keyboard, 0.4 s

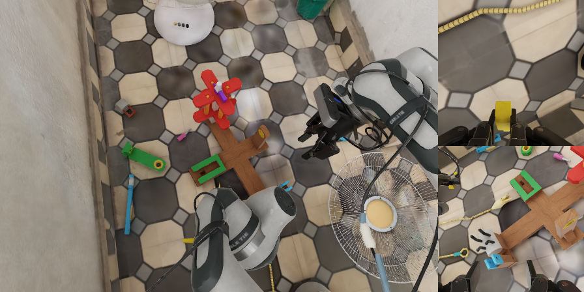R 303 731 227, -45 84 -30, 4 35 93, 60. L 18 868 -26, -48 84 -25, -10 -34 -94, 19. Camera 1003, 8 95 30, 100 -8 0

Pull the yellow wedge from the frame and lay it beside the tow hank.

L> a4 f14 w18 i9 e11 j7 x19
